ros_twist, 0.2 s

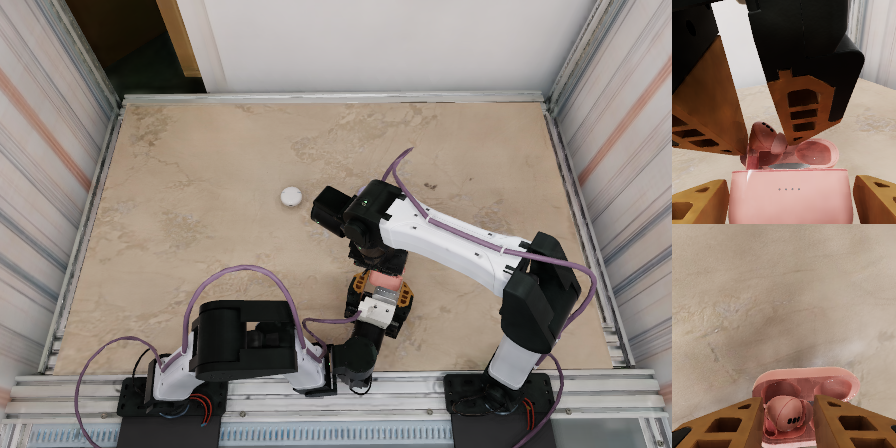R 215 -92 143, 19 -20 -96, -36 -93 12, 22. L 183 -93 119, 94 -33 1, -33 -94 -3, 60. Camera -167 -7 962, 49 0 -87, -1 -100 -1

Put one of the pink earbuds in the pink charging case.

right_twist: {linear: {x: -0.014, y: 0.010, z: -0.007}, angular: {x: 0.00, y: 0.00, z: 0.00}}
right_gripper: {position: 0.018}
left_twist: {linear: {x: 0.000, y: 0.000, z: 0.000}, angular: {x: 0.00, y: 0.00, z: 0.00}}
left_gripper: {position: 0.019}
